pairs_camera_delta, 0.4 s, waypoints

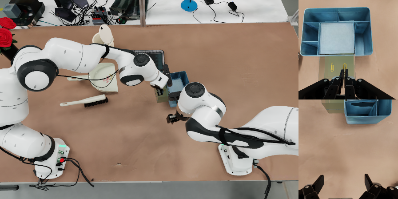R 163 113 997, 1 41 91, 98 -19 8, 88. L 73 -56 1138, 30 34 89, 17 90 -40, 6. Camera 1141, 0 -41 -91

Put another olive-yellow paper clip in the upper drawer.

R: position x=+0 y=+0 z=+0 rotation rx=-0.1 ry=+0.0 rz=+0.0 grip=+1 | L: position x=+4 y=-1 z=+3 rotation rx=-0.7 ry=-0.7 rz=-1.6 grip=-6
